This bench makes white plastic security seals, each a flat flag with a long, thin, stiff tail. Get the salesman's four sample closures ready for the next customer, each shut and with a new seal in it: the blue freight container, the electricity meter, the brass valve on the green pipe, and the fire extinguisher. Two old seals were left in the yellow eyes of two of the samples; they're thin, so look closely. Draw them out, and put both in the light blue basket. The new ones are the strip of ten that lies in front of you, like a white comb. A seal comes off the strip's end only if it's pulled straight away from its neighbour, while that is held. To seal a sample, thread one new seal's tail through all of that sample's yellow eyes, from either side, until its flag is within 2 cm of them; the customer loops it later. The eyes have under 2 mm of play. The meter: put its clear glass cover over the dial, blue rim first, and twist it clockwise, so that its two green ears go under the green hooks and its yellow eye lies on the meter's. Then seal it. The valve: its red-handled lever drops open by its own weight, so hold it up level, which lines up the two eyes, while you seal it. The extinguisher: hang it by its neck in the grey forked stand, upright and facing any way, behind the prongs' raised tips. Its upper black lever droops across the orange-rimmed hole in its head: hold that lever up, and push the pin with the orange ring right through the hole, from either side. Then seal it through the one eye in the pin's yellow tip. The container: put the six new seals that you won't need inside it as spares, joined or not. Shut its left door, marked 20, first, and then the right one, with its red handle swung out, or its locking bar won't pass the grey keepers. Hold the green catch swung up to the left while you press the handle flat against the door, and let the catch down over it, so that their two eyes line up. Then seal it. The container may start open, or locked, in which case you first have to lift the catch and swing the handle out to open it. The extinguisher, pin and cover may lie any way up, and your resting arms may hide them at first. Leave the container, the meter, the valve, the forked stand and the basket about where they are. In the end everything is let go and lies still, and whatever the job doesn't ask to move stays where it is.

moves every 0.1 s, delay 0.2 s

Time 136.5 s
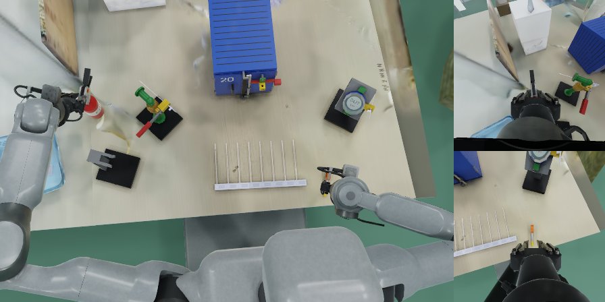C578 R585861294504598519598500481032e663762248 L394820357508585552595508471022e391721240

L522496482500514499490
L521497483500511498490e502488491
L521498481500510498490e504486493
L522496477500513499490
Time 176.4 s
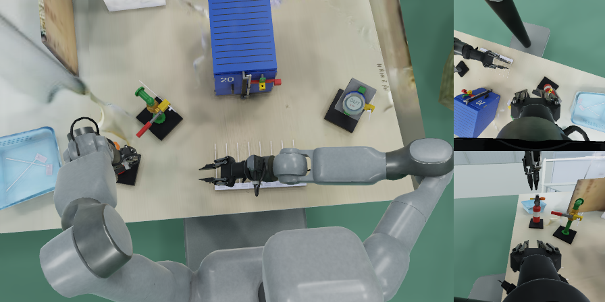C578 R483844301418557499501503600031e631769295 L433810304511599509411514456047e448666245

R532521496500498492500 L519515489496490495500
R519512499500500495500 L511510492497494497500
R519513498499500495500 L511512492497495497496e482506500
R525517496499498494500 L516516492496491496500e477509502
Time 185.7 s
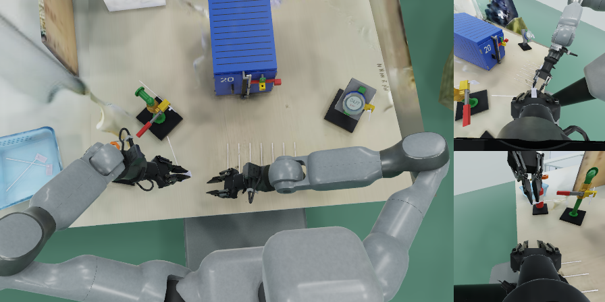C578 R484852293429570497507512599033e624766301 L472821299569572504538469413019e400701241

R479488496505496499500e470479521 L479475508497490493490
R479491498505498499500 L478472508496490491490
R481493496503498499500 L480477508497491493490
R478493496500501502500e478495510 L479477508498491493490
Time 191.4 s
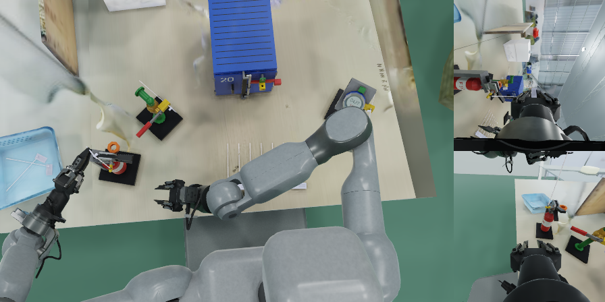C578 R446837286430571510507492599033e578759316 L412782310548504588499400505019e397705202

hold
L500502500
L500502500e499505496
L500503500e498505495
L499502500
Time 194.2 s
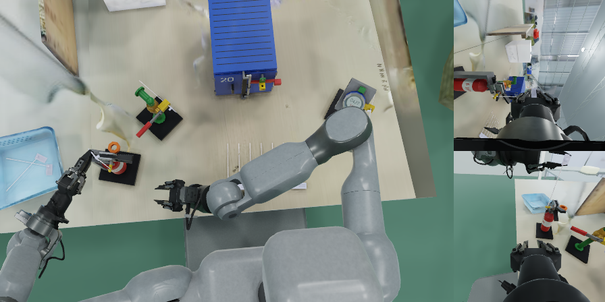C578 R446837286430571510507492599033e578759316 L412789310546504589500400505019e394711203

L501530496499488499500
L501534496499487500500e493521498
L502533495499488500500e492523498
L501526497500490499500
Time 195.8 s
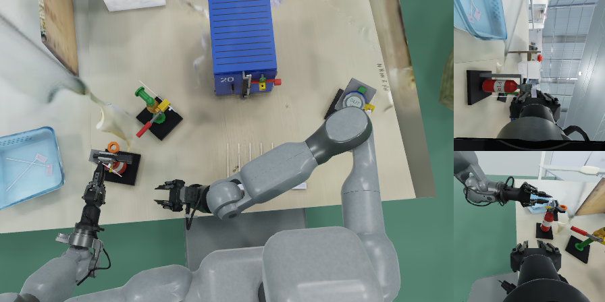C578 R446837286430571510507492599033e578759316 L410816307513505599499400505019e388730204

hold
hold
hold
L500499500500500500514
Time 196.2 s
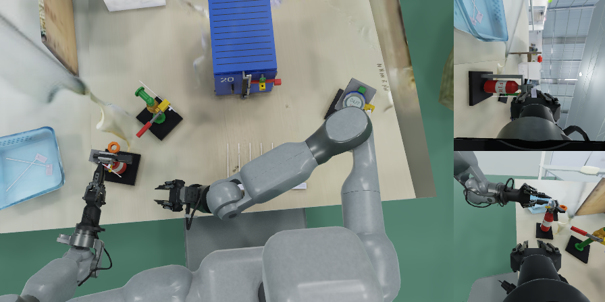C578 R446837286430571510507492599033e578759316 L410817307512505599499400505019e388731204

L500499500500500500513
L500499500500500500510
hold
hold
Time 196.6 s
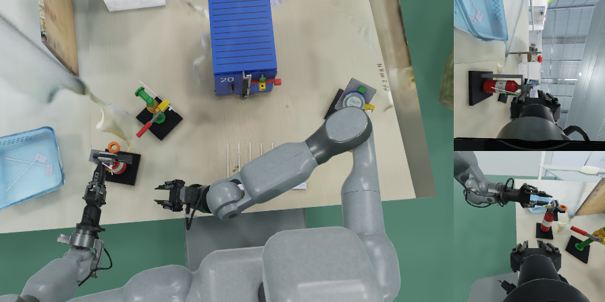C578 R446837286430571510507492599033e578759316 L410817307513505599499400505030e388731204

hold
hold
R512498509499500500500 L498500488
R524497518498500499500 L497499476
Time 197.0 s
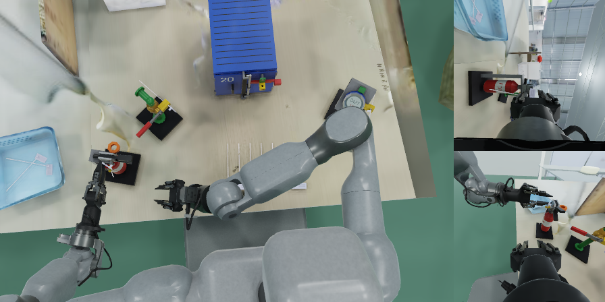C578 R446837286430571510507492599033e580758316 L410817307513505599499400505030e388730203

R531497527498500499500 L496501469
R532497528 L510500477497503503500
R533498529499501499500e534472497 L523500484495505506500
R532497527499501498500e530469495 L528497489495505506500e508484483
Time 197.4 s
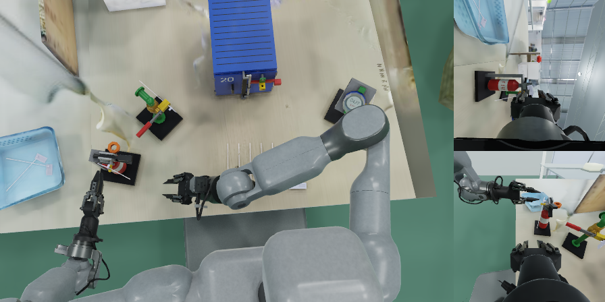C578 R455836293430572507505495600033e590753316 L411816298514506599501400506030e390726201

R532497529500500498500 L530497495494506506505e509485482
R532496527499500499500 L531495501494506507505
R532497528 L533494504495507508500
R532496529499501499500e527476490 L533494506496507508500
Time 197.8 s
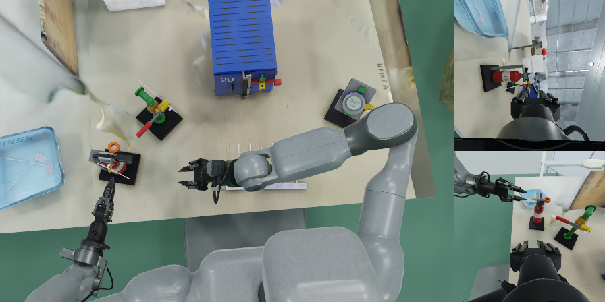C578 R467835301432573504504498600033e602744313 L423816295521517596513402515034e393720197

R532496528e524475489 L532495509496506507500
R532496530501500498500 L533496510496506507500
R531496528 L533497513498506507505
R531496529500501499500 L532497515499506507505
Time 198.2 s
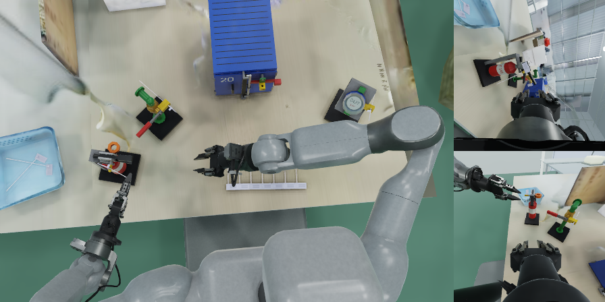C578 R479834310433574502503500600033e613737309 L435815298528527592526405520035e394716196

R531496528499501499500 L533498516500506507500
R531495529 L532498518502506507505
R531495529501501499500 L532500520503506507500
R531495528501500499500e516488487 L531501521503506507500
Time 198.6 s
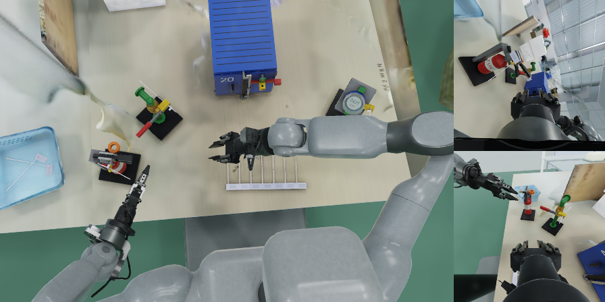C578 R492832321434575501502501600033e622732304 L449815306532531590539410517041e392720198

R531495527500500499500e515489488 L531500522504506506500
R532495529 L530501523506505506500
R531495528500501499500 L529502524506505506500
R531496527 L529503524506505506506
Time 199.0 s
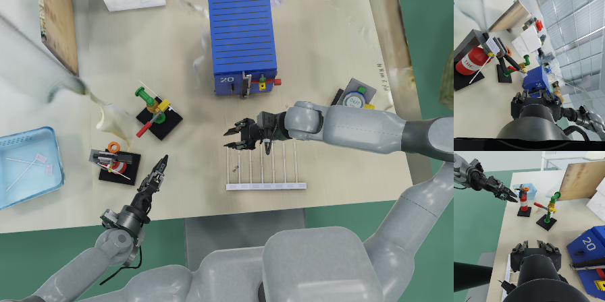C578 R502830329434576500501501600033e628729300 L459816313535530589549413510042e389729203

R531496526499501500500 L527503525506504506506
R532496526 L527505525505503505505
R532496527499501499500 L526505526504503504505
R532496526 L527505525504502504500
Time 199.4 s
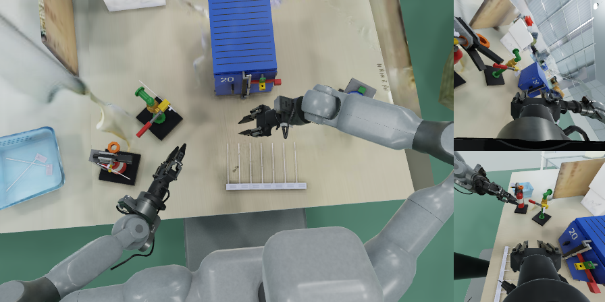C578 R514829338435576498500503600033e632728296 L471818322539527588557417500048e386744211

R531496526499501499500 L527505525504502504500
R532497525 L528506525502502503505
R531496526499501500500 L526507525
R531497525498501500500 L527506525501500502500
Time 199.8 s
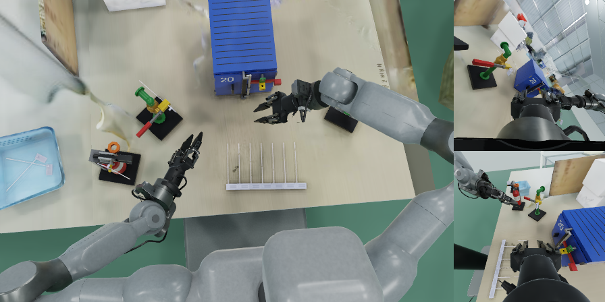C578 R525827347436576496500505600033e635727294 L482821332540526588561421495052e386759221

R531498526 L527508524500500503500
R530499526499501499500 L528507524499499502500e515539523
R529500525 L526507524499499502500e517539522
R526501527500500497500 L527508523499498502507
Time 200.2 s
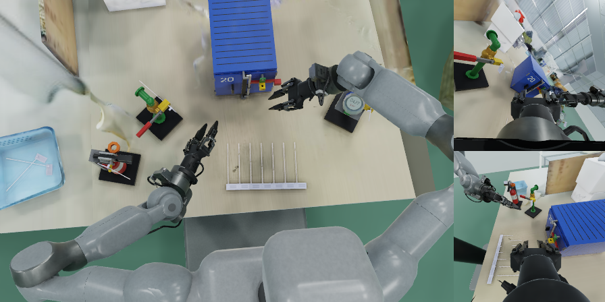C578 R537825356435576494500508600033e635728294 L493824342539528588564424496055e391773233

R524503528501499496500 L526510524499497504507
R519503526502498497500 L526507521500498504505
R512508529504497495500 L525507520500497506500
R506513533506496492500 L526509521500496508500
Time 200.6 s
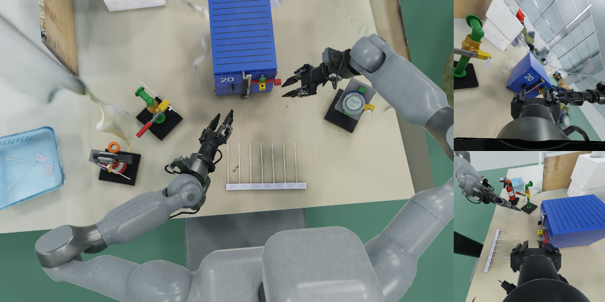C578 R546825367438578494499506600033e631728297 L504827350534531589568427499061e399787244

R500512530506495493500 L527506519501497507500
R498507516503497496500 L525508519502496510506e533525527
R500504505 L523508518502496511506e536524527
R501502500 L524507515501496509505
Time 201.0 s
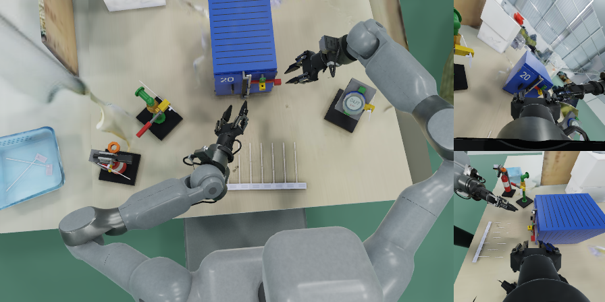C578 R547829378445583497494499600033e624729302 L514830359523533591578438503064e411796257

R501502499 L512505510500497505500
R501502499 L512504508500498504500
L509505509501498506500
L514503508501499505500
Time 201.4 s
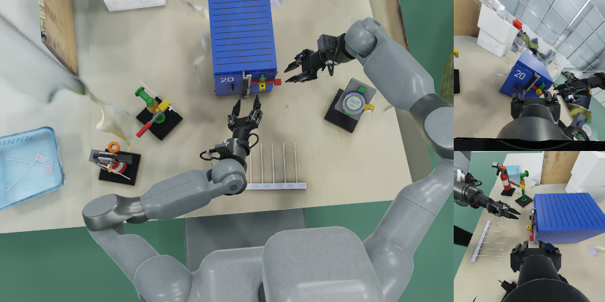C578 R548829378445584497494499600033e624729302 L519832363516534592583444506067e420801264

L509504507500498504500
L508502506501499503500
L507502505501499503500
L506503504500499503500
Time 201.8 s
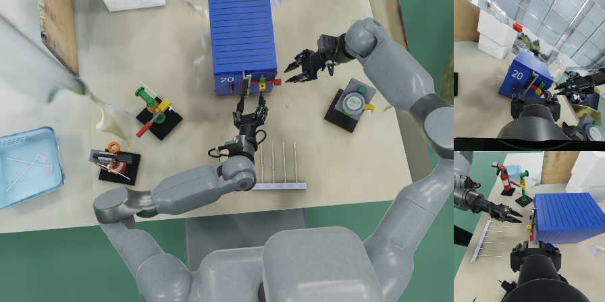C578 R548829378445584497494499600033e624729302 L523833366513534593586449507067e426803268

L508502504500499503500
L507502505501499503500
L505501503
L502502501
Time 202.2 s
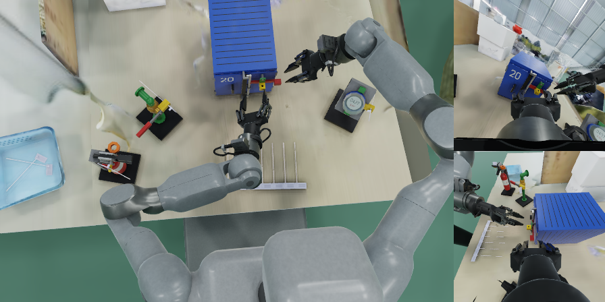C578 R548829378445584497494500600033e624729302 L525833367510534594588452508067e429804270

Le502504498
hold
hold
hold
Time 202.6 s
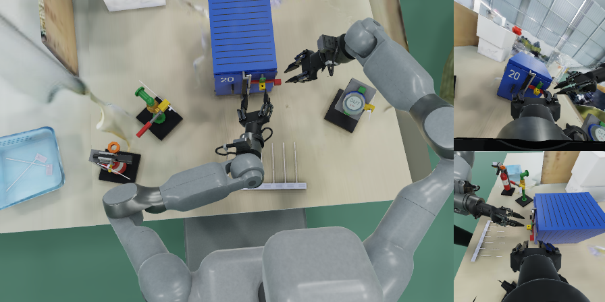C578 R548829378445584497494500600033e624729302 L525834368509534594588453508067e431804271

hold
hold
hold
hold
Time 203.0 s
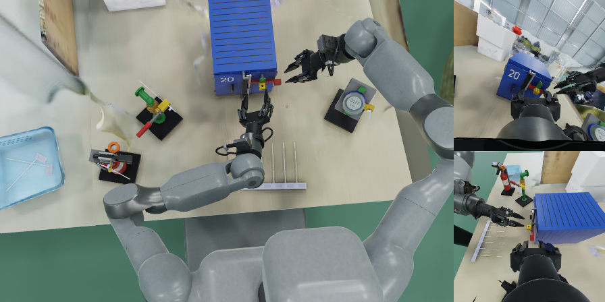C578 R548829378445584497494500600033e623729303 L525834368510534594588453508067e431805271

R495509499 L501504511
R489519497 L501508522
R487520495 L499508524
R488515496 L498506520
R490511499 L496504510
R491510500 L493501504
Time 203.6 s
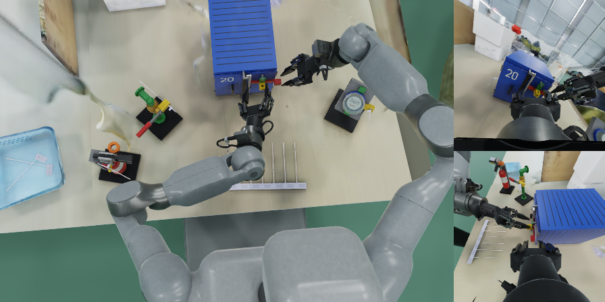C578 R545836377446584497494500600033e622732304 L526837375510534594588453508067e433805272

R494505500 L491502500
R496500500 L490503500
R497498501 L489503499
R497498501 L489502499e494503492
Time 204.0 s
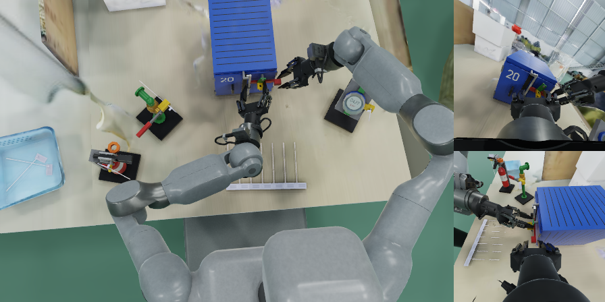C578 R543839376446584497494500600033e621733305 L524838376510534594588453507067e432805271

R497497501 L491500499e495503493
R497497501 L492499499
R498498501 L492497500
R498498501 L492497500
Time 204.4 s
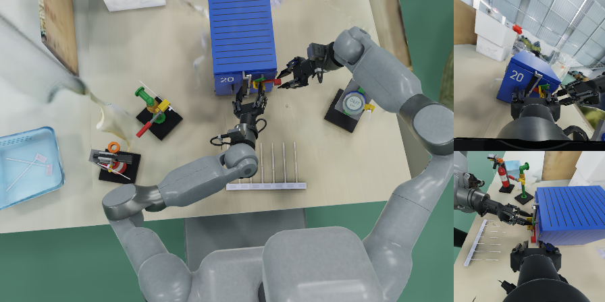C578 R543839376446584497494500600033e621733305 L521838376510534594588453508067e430805269

R498498501500500500477 L495498500
R498498501500500500477 L498498500
R498498501500500500484
R498497501500500500495
